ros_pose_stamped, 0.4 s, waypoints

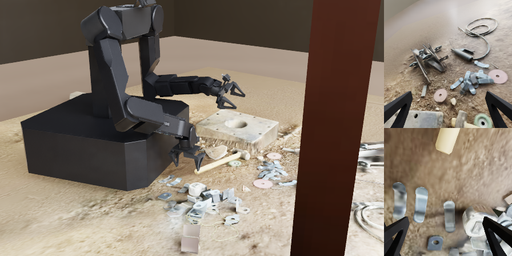R 308 -81 88, 3 9 -100, 99 -11 2, 100. L 439 229 306, 93 -1 -36, -14 -94 -32, 99. Camera 937 -1648 878, -34 88 -34, 93 36 0
right_pose: {position: {x: 0.3083, y: -0.0807, z: 0.0877}, orientation: {x: -0.745, y: -0.666, z: -0.038, w: 0.024}}
right_gripper: {position: 0.0995}
left_pose: {position: {x: 0.4393, y: 0.2292, z: 0.3058}, orientation: {x: -0.810, y: 0.149, z: -0.559, w: 0.094}}
left_gripper: {position: 0.0992}

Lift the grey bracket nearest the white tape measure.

right_pose: {position: {x: 0.3073, y: -0.1063, z: 0.0797}, orientation: {x: -0.739, y: -0.674, z: -0.004, w: 0.003}}
right_gripper: {position: 0.0994}
